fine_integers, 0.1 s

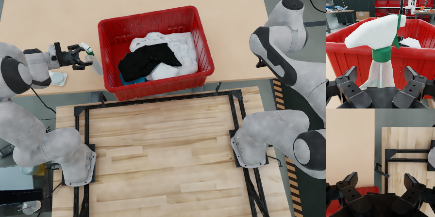R 330 -471 302, -1 -1 -100, -100 3 1, 85. L 500 347 186, 23 -93 -29, -97 -24 1, 85. Camera -183 5 1217, 32 -2 -95, -10 -100 -1
33011,-47078,30169,21756,-22410,22,8491,49971,34659,18599,16216,-12664,12027,8461

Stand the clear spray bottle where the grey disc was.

33008,-47078,30167,21757,-22409,21,8494,48862,39187,20020,16175,-12621,12065,8455
